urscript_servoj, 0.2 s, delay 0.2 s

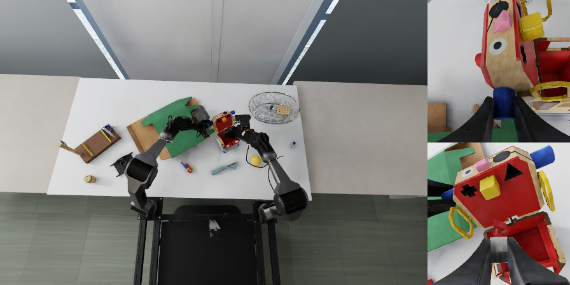R joints 21 91 -67 27 36 -9, 378 -102 199, 48 43 -76, 29 -90 -32, 15. L joints -25 111 -81 -52 35 70, 427 12 162, 36 -63 -69, -87 -50 0, 20. Camera 0 0 1108, 32 -2 -95, 3 -100 3
servoj([0.3740, 1.5898, -1.1610, 0.4687, 0.6200, -0.1551]) # right
rq_move(217) # right
servoj([-0.4382, 1.9304, -1.4081, -0.9023, 0.6133, 1.2187]) # left
rq_move(204) # left

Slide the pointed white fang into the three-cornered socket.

servoj([0.2262, 1.7701, -1.4485, 0.6050, 0.9037, -0.2754]) # right
rq_move(255) # right
servoj([-0.4389, 1.9237, -1.3988, -0.9066, 0.5960, 1.2187]) # left
rq_move(255) # left
